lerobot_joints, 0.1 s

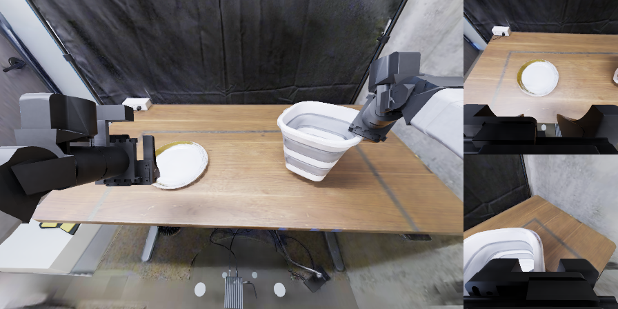R joints -3 107 106 -44 28 28, 477 -335 219, 59 -50 -63, -67 -75 -4, 19. L joints 1 74 72 -42 0 0, 336 255 214, 72 0 -69, 2 -100 1, 74. Camera 100 25 544, 68 3 -73, 2 -100 -2
{"right_j1.pos": -2.9, "right_j2.pos": 107.3, "right_j3.pos": 105.6, "right_j4.pos": -44.0, "right_j5.pos": 28.0, "right_j6.pos": 28.4, "right_grip.pos": 26, "left_j1.pos": 0.9, "left_j2.pos": 73.6, "left_j3.pos": 71.8, "left_j4.pos": -42.3, "left_j5.pos": 0.5, "left_j6.pos": -0.3, "left_grip.pos": 100}

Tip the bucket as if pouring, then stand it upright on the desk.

{"right_j1.pos": -0.6, "right_j2.pos": 110.3, "right_j3.pos": 120.9, "right_j4.pos": -53.7, "right_j5.pos": 30.8, "right_j6.pos": 19.2, "right_grip.pos": 0, "left_j1.pos": 0.9, "left_j2.pos": 73.6, "left_j3.pos": 71.8, "left_j4.pos": -42.3, "left_j5.pos": 0.5, "left_j6.pos": -0.3, "left_grip.pos": 100}
